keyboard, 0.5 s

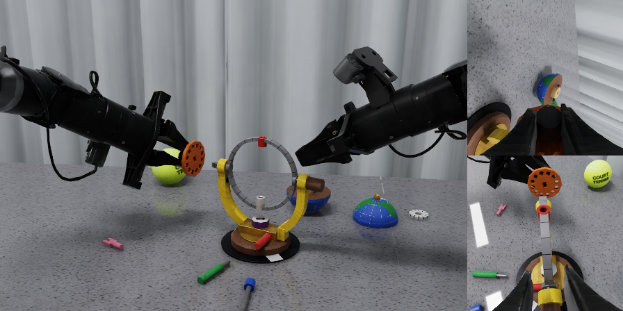R 102 237 714, -76 52 40, 49 4 87, 22. L -76 275 812, 70 53 48, 28 -82 49, 18. Camera 391, 0 32 95, 100 0 0

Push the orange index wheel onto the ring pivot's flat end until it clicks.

R> a4 f4 w2 i1 x1 L> x18
